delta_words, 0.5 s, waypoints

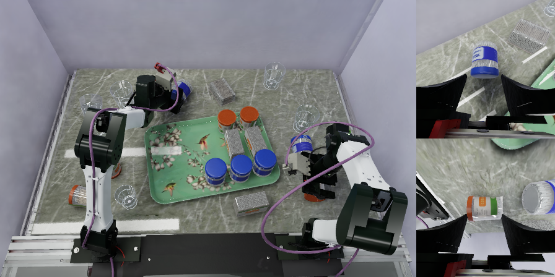R 373 901 370, -17 98 0, 14 3 99, 86. L -121 910 734, 47 40 78, 86 -1 -51, 86. Camera 962, 2 86 51, 100 -2 0

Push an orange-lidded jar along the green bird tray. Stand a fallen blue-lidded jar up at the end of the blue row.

R left 2 down 19 away 4 tipaway 1 ccw 1 open 1 L right 4 down 18 away 7 tipaway 2 ccw 1 open 1
